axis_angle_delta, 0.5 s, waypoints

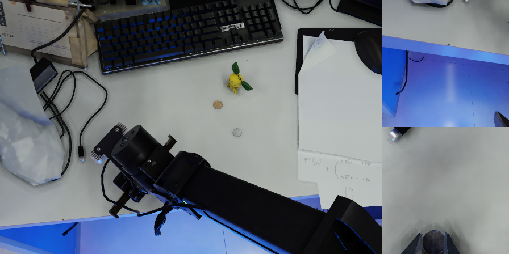R 386 70 13, 40 38 -84, 69 -72 -1, 18. L 216 232 32, 80 -16 -58, -5 -98 21, 88. Camera 148 -1 736, 40 -7 -91, -16 -99 1

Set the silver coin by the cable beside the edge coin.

right position: 0.1 -1.1 1.8; rotation: -0.68 0.55 -0.49 1.2; gripper: 3.1
